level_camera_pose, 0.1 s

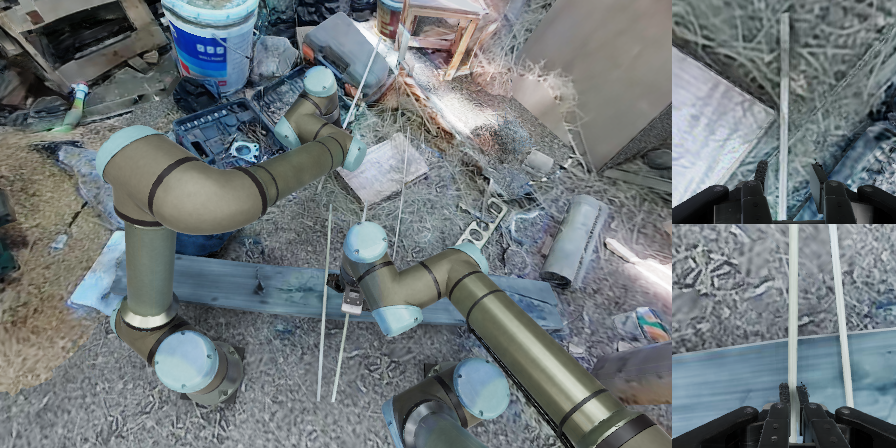R 48 904 285, -5 100 1, -98 -5 18, 8. L -3 919 788, 9 96 25, -93 -1 36, 37. Camera 1045, 1 88 47, 100 -1 0
R512726321495600501402495518008 L499730447509596525407499536037

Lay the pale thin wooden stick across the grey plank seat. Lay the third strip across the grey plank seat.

R507733322495600500400495505000 L499730447509596526407499536037
